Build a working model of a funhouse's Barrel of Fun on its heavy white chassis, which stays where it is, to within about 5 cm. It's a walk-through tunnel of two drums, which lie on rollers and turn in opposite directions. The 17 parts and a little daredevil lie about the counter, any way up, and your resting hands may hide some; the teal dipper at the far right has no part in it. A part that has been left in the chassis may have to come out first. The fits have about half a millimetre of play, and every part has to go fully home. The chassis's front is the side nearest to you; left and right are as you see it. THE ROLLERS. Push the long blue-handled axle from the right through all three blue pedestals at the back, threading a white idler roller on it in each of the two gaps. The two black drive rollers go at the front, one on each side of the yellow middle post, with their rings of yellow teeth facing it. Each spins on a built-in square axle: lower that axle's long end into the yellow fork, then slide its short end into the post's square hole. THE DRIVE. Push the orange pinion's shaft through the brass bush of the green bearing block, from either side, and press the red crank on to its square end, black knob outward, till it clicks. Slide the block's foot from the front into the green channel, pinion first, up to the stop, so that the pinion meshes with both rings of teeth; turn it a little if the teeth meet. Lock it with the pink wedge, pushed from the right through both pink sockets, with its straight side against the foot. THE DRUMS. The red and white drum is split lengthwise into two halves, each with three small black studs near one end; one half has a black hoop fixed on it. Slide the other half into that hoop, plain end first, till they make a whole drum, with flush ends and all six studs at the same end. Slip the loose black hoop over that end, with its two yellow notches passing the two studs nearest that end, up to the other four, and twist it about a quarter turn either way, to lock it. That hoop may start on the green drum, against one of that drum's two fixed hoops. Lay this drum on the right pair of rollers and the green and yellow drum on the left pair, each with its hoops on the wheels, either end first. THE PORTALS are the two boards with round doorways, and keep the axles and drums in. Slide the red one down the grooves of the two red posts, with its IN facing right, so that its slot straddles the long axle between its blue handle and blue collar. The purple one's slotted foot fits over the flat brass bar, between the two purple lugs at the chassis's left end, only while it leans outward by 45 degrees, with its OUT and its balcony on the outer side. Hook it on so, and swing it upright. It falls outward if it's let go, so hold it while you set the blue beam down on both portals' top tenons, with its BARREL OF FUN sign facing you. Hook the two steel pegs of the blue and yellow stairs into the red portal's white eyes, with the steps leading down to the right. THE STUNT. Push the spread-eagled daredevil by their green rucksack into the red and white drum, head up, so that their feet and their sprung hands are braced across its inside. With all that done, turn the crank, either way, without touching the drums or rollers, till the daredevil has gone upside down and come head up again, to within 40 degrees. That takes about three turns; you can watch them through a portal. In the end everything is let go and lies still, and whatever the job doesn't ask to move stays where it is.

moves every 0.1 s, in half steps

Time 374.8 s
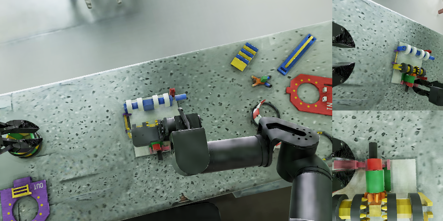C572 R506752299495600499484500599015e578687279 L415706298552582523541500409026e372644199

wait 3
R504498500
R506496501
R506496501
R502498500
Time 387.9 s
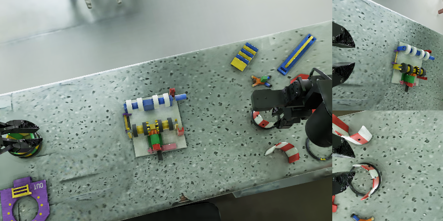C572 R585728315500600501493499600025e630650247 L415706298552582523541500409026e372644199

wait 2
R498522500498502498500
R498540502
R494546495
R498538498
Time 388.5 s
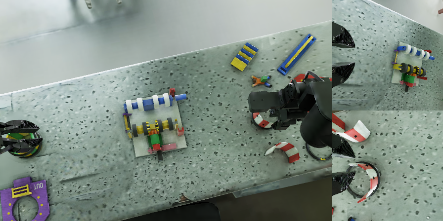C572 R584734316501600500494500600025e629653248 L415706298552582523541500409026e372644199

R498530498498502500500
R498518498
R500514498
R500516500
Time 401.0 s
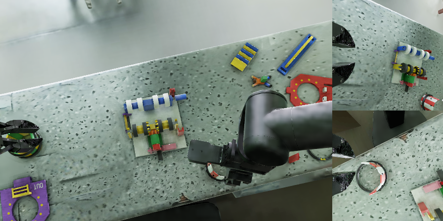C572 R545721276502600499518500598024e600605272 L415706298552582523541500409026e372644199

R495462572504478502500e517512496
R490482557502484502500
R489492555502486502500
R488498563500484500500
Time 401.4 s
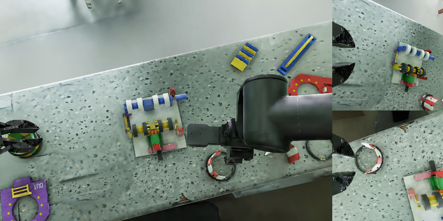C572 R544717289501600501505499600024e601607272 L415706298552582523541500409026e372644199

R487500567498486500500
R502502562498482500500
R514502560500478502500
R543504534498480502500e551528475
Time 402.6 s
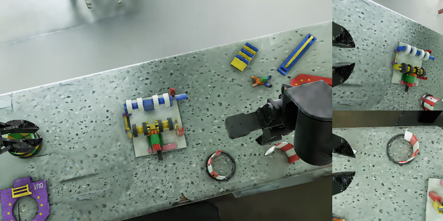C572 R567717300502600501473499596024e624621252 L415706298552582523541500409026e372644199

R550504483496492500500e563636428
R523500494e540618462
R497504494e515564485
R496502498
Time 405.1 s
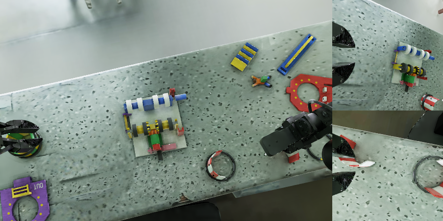C572 R587731298500600500456500590024e633660226 L415706298552582523541500409026e372644199

hold
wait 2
R500518500
R500532500
R501534494
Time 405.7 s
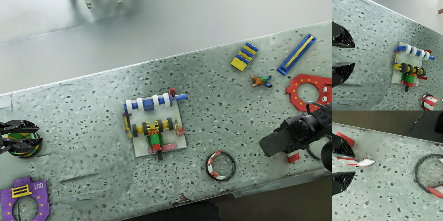C572 R587735298500600501456499590024e633660226 L415706298552582523541500409026e372644199

R500526496
R500518498
R500516498e503484508
R500516498e503484508
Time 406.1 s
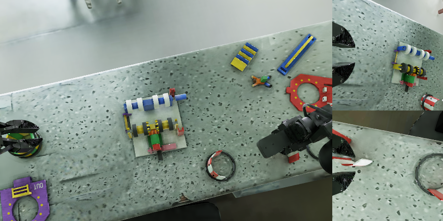C572 R587739298500600500456499590024e633659227 L415706298552582523541500409026e372644199

R502514498
R500514498
R500516498
R500512498
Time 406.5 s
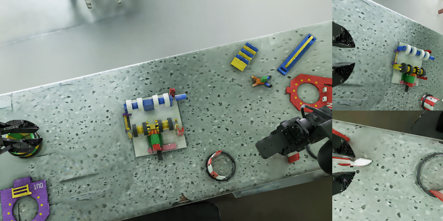C572 R587741298500600500456499590024e633658228 L415706298552582523541500409026e372644199

R500506498
hold
hold
hold
R500500498500498500476
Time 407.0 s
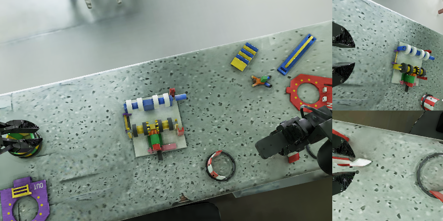C572 R587742298500600500456500590021e633657228 L415706298552582523541500409026e372644199

R500500498500498500476
R500500500500500500484
R500500500500500500495
R502500500500500500495
R500498502502500500495
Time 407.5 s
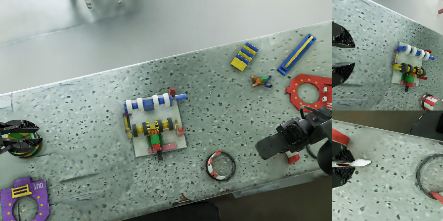C572 R587742298500600500455500589006e633657228 L415706298552582523541500409026e372644199

R500500500
hold
hold
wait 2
R500474500
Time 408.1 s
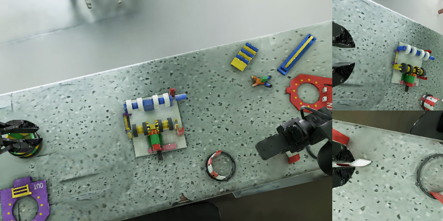C572 R587741297500600500455500589006e633658227 L415706298552582523541500409026e372644199

R500450500
R497436506
R497434508e502490498
R497460508e502488502
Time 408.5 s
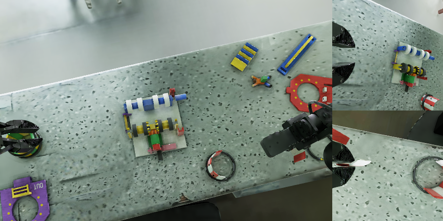C572 R587730298500600501455499589006e633658225 L415706298552582523541500409026e372644199

R502486504
hold
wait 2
R482500496498516498495
R465502493500534500495
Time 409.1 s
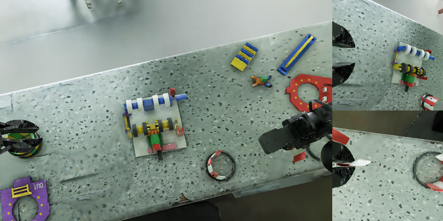C572 R585730298500600501464500593006e633656228 L415706298552582523541500409026e372644199

R453502489500536500495
R455502490500536500495
R457502492500534498495
R459502490500534498495
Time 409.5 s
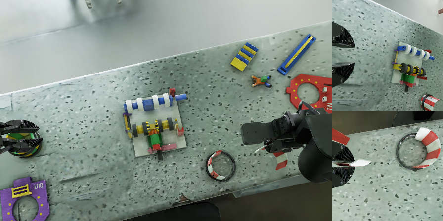C572 R576731295499600500492500600006e632648241 L415706298552582523541500409026e372644199

R462498494500534498495
R464496499502536496495
R460496500502540496495e455460590
R452498495502544496495e451478588
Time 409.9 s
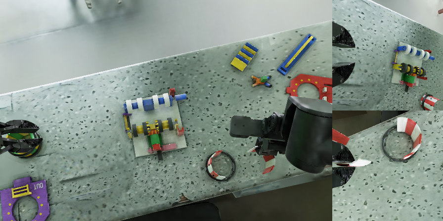C572 R569732294499600500515500599006e626636255 L415706298552582523541500409026e372644199

R446498493500546498495e450488582
R441498490500550498495e451490574
R441496490498550498495e456490562
R446496493498546498495e463488549
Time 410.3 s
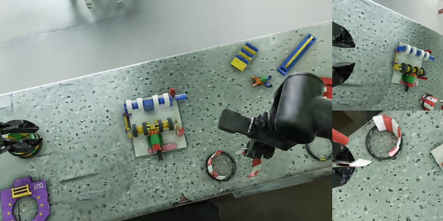C572 R561732292500600500540500592006e620635265 L415706298552582523541500409026e372644199

R456496498500540498495e473488534
R482500502500522498495
R492502501500512498495
R488500501500514500495
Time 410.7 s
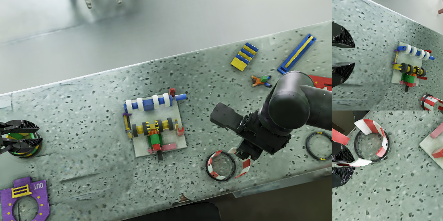C572 R556732291500600500555500584006e616633269 L415706298552582523541500409026e372644199

R488500499500514500495
R488502501500514500495
R488502499500512500495
R490500499500512498495
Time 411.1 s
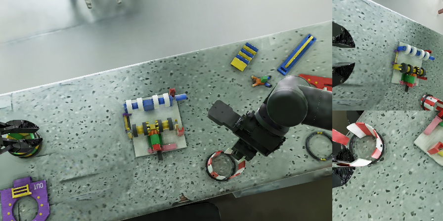C572 R553732291500600500563500578006e616633270 L415706298552582523541500409026e372644199

R494500499500506498495
hold
hold
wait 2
R496504504502504500495
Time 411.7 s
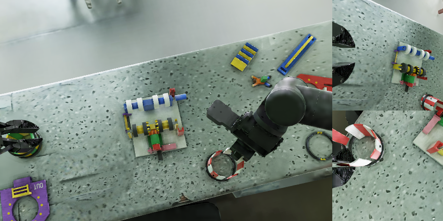C572 R552732291501600500564499577006e615633271 L415706298552582523541500409026e372644199

R492508501500508502495
R492508495498506502495
R496506496
hold
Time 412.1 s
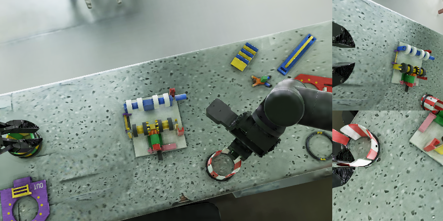C572 R551733291500600500567500575006e615633271 L415706298552582523541500409026e372644199

hold
hold
R496504496500502498495
R493504493
R495510493
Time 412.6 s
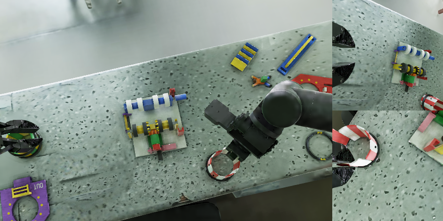C572 R550734291501600501567499574006e614633272 L415706298552582523541500409026e372644199

R498514496
R500512498
R500510498
R500512500
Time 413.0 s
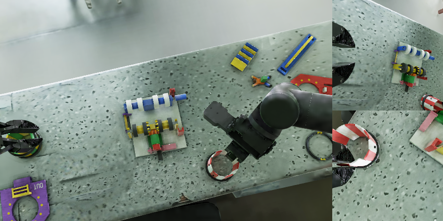C572 R550736290501600501567499574006e614634272 L415706298552582523541500409026e372644199

R500510498
R500512498
R500514500
R500512498
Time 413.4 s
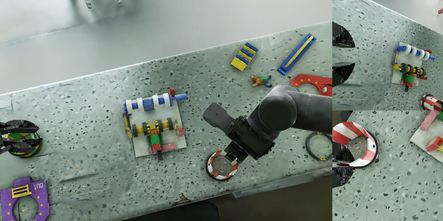C572 R550739290501600501567499574006e614635273 L415706298552582523541500409026e372644199

R500512498
R500514498
R500510498
R500510498
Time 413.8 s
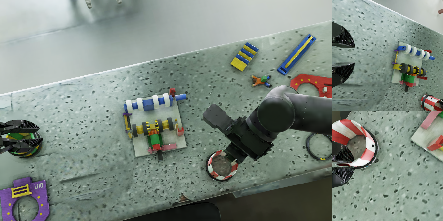C572 R550741290501600501567499574006e613636273 L415706298552582523541500409026e372644199

R500514500
R500512498
R500506498
R500500500
hold
R500498500
R500496500
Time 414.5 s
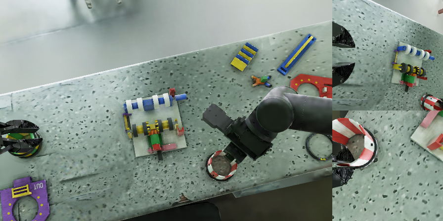C572 R550742290501600500567499574006e613636273 L415706298552582523541500409026e372644199

R502498500
R502498500
hold
R500498500502500500520
R500498500502500500520
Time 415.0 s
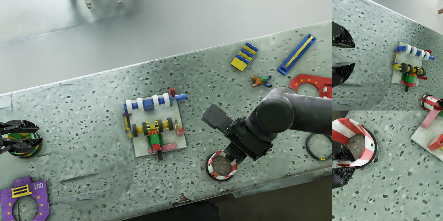C572 R550742290501600501567499574013e613636273 L415706298552582523541500409026e372644199

R500498500500500500517
R500500502500500500507
hold
hold
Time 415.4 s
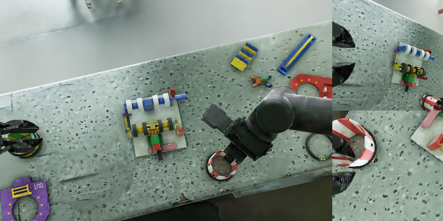C572 R550742290501600501567499574025e613636273 L415706298552582523541500409026e372644199

hold
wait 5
R504464500500500500540
R508428501500500500540
R533444511502488502540
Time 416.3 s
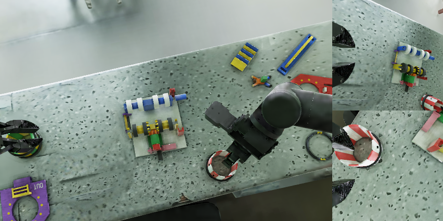C572 R552734290501600500565499576058e615634271 L415706298552582523541500409026e372644199

R559478516502476502540
R543494508502484500540
R539500508502486500530
R558510506500478500517
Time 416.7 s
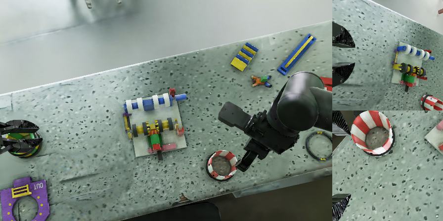C572 R563733293501600501553498585101e620635264 L415706298552582523541500409026e372644199

R560512504500480500507
R558510502500478502500
R562512502498476502500
R558512500498478502500
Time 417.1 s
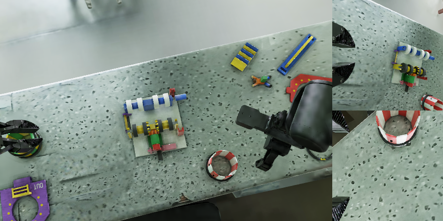C572 R576736295501600501539499592106e627640254 L415706298552582523541500409026e372644199

R563514496498476500500
R569516497498474502500
R567516494498474502500e530550396
R579518492498470500500e527546390
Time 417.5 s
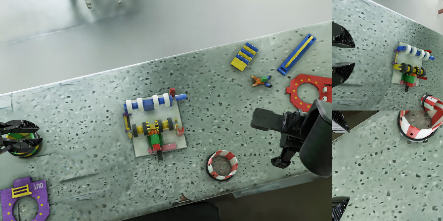C572 R586737298499600503525497597106e632646240 L415706298552582523541500409026e372644199

R590524487496468498500e521534391
R590524485494472497500e512520413
R579522490494480499500
R572516505500478500500
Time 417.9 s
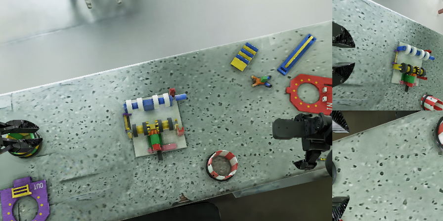C572 R602741297500600501503499600106e635650225 L415706298552582523541500409026e372644199

R568516505500482500500
R568514505498482500500
R568512507500480500500
R564512504500482500500
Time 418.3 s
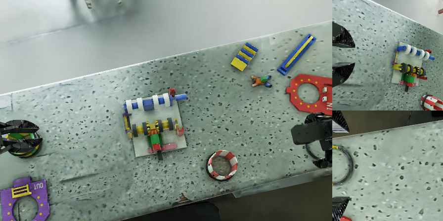C572 R615744298499600500488500599106e635650220 L415706298552582523541500409026e372644199

R542508502500490500500
R534506503500492498500
R532506503500490500500
R532506503500490500500
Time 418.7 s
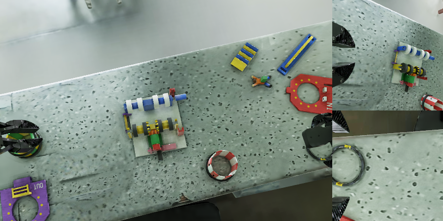C572 R622746299500600500480500598106e635650220 L415706298552582523541500409026e372644199

R526504505502492500500
R520504504502494500500
R518504504500496500500e501488508
R516502504500496500500e501488510
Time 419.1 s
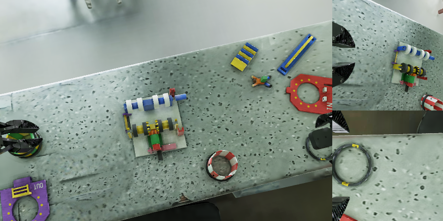C572 R626746300499600501476499597106e635649221 L415706298552582523541500409026e372644199

R514502501500494500500
R514504499500494500500
R512502501
R506500503
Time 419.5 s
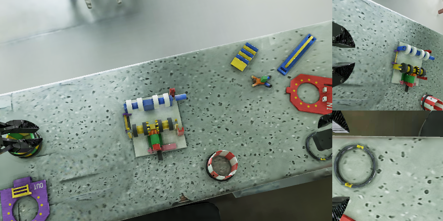C572 R628747300500600500473500596106e635648222 L415706298552582523541500409026e372644199

hold
hold
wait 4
R500522500
R500540500500498500500
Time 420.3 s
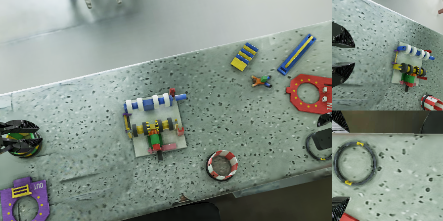C572 R628749301499600502472498596106e635648223 L415706298552582523541500409026e372644199

R501542494
R501534494496498498500
R500528496
R500518498
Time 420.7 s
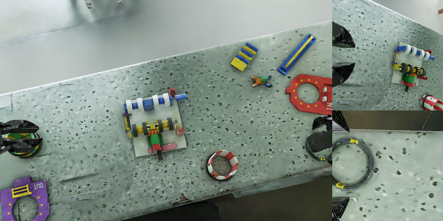C572 R628755301500600500471500596106e635649227 L415706298552582523541500409026e372644199

R502514496
R502514498
R502518496
R500518496
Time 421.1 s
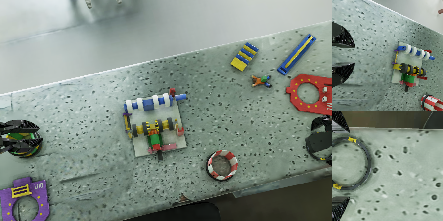C572 R628758301500600500471500596106e634649228 L415706298552582523541500409026e372644199

R500516496
R500514496
R502508496
R502504496
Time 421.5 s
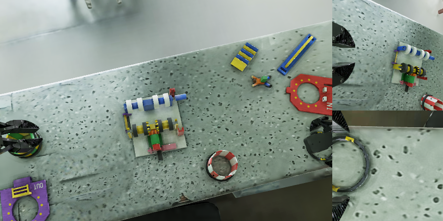C572 R628760300500600500471500596106e634649229 L415706298552582523541500409026e372644199

hold
hold
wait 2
R500500500500500500460
R500500500500500500460
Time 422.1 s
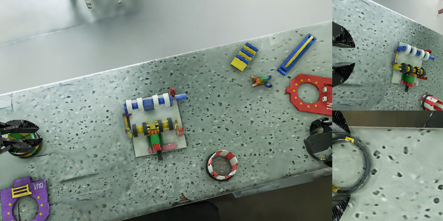C572 R628760300500600500471500596098e634649229 L415706298552582523541500409026e372644199

R500500500500500500460
R500496500502500500460
R500496500500500500460
R500496500500500500460
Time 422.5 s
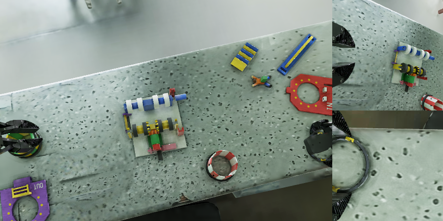C572 R628760300500600500471500596095e634649228 L415706298552582523541500409026e372644199

R500496504
R500498504
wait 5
R500472502
R500448500
R500438504
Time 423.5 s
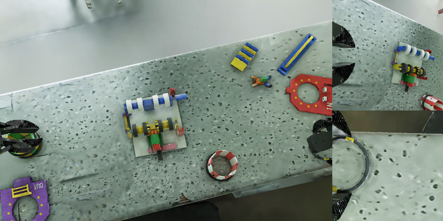C572 R628753300501600499471501596095e635649226 L415706298552582523541500409026e372644199

R500438504
R500462504
R500486504
hold
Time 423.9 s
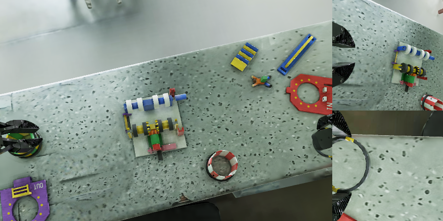C572 R628747300500600500471500596095e635648222 L415706298552582523541500409026e372644199

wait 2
R475478492500486500490
R449458487500470500490
R435450492502462502490
R436450492502462500490
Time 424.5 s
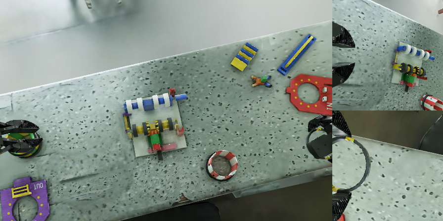C572 R618739298500600500451500587095e635648220 L415706298552582523541500409026e372644199

R437458490502464500490
R435468490502464500490
R461482492500480500490
R459490492500480500490
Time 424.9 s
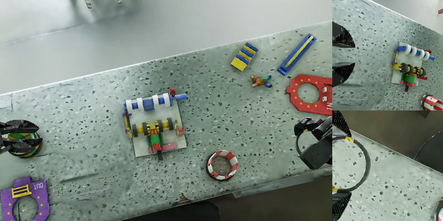C572 R608734296500600500434500576095e635648219 L415706298552582523541500409026e372644199

R441492490500468500490
R454494494500476500490
R457498492500478500490
R441502486500470500490
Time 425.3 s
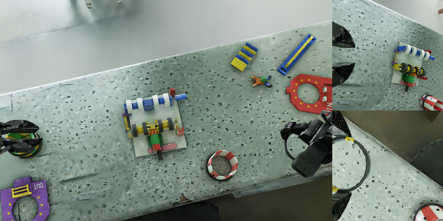C572 R597733294500600501421500562095e635647222 L415706298552582523541500409026e372644199

R453502489500478500490e500488520
R455502488498478500490e500488524
R443502484498470500490
R455502488500476500490
